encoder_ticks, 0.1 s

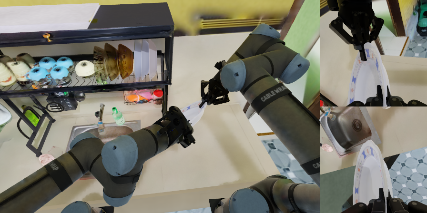R joints -72 -69 -102 -97 124 37, 322 -184 767, -15 53 -83, -36 -81 -46, 5. L joints -133 -59 -131 -20 87 25, 227 -108 779, 60 -63 -50, -80 -49 -35, 6. Camera -124 -4 1261, 67 -2 -74, -6 -100 -3
1229,1263,885,945,3455,2469,5,530,1378,553,1825,3042,2333,6

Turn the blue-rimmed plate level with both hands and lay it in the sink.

1188,1344,753,1117,3533,2436,0,428,1340,541,1877,3208,2428,0
